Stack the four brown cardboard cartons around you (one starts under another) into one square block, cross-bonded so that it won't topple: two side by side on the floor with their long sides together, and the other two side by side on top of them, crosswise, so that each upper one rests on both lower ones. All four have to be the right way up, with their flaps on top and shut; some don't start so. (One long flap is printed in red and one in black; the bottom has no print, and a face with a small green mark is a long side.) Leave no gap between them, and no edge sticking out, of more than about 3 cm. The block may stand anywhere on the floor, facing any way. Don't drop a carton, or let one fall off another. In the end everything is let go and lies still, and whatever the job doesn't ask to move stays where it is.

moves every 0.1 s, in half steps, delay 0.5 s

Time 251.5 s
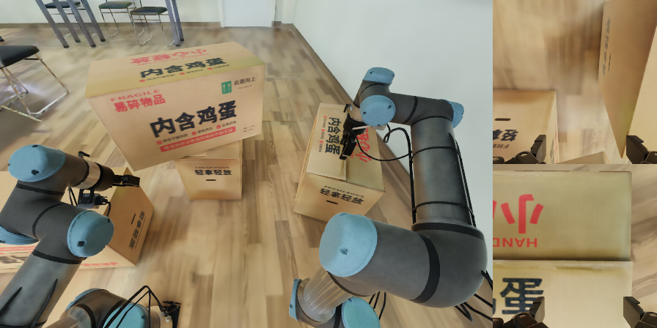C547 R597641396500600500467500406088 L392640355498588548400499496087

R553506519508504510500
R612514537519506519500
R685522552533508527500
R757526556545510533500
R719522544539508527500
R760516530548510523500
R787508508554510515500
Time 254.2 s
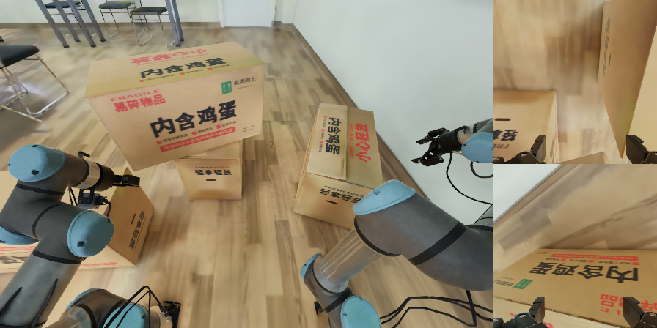C547 R675646401484585550456539419088 L392640355498588548400499496087

R486698556517478511500
R472722552519476512500
R468692541518480510500
R472644529513486508500
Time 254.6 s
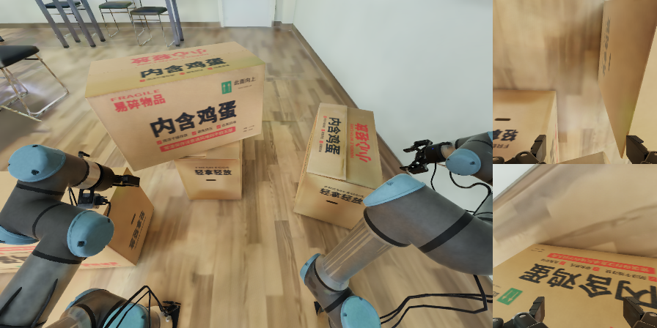C547 R679673412473580553463542417088 L392640355498588548400499496087

R479594518510490505500
R486550509506494504500
R493524505
R496510501
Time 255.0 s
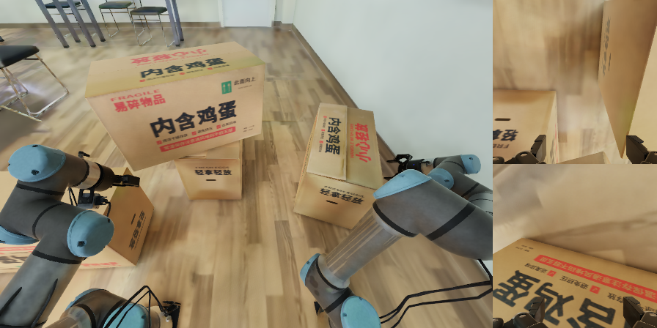C547 R677699419464574556469547417088 L392640355498588548400499496087

R498504501
hold
hold
hold
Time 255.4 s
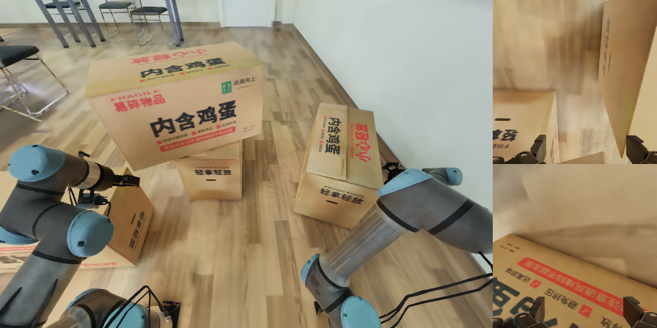C547 R675710421460571558471550418088 L392640355498588548400499496087

hold
hold
R489498506 L492500507505506502500
R478500510 L485500512508512504500
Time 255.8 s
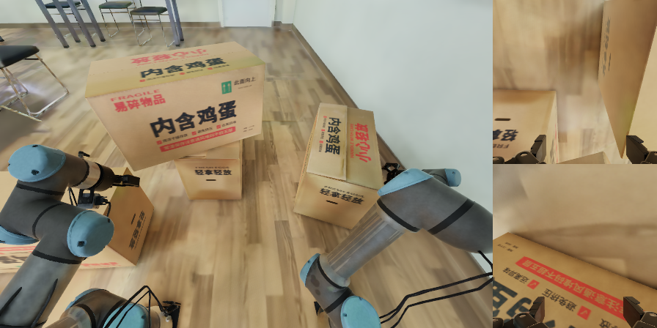C547 R674711421459571557471550418088 L392639355498587548400499496087

R469500513 L476502517513518506500
R462502513 L475502519513520506500
R458502515 L473500520513520508500
R457502515 L472500523514520510500
R455502516 L470498523513522512500
R453502516 L469498526513522514500
R462500513 L477498519510516511500
R462500513 L477498519510516511500
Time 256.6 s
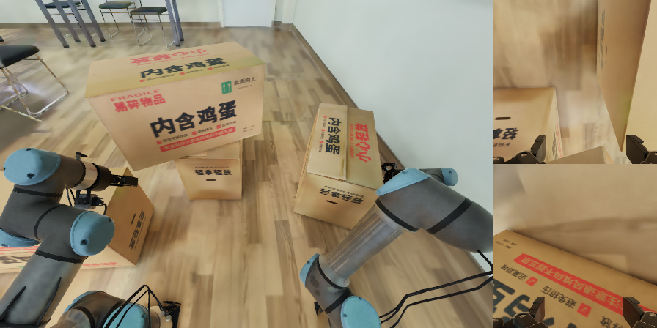C547 R671711422459571558471550418088 L389639357499585553400497504087

R462500513 L476496521510516511500
R458500515 L474496522511516513500
R455500516 L473496524511518513500
R460498514 L476496521508514512500
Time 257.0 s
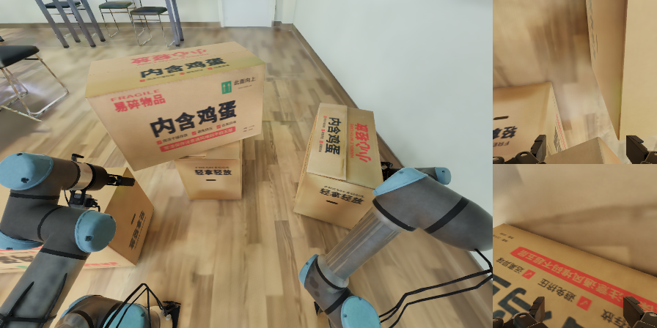C547 R666712424459571557471550418088 L386639360500582558401492512087

R462498520 L474496522509514514500
R464498525 L474494522507514514500
R464498530499498498500 L472494523507516514500
R463500532 L470494523508516516500
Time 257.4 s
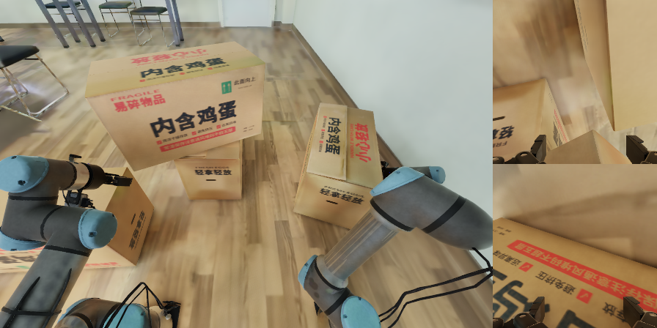C547 R661712426459571558471550418088 L383638362500579561403486518087

R461500535500496500500 L471492525510516516500
R470500530 L475492519508512512500
R470500530 L475492519508512512500
R468500530500496500500 L474494517507512513500
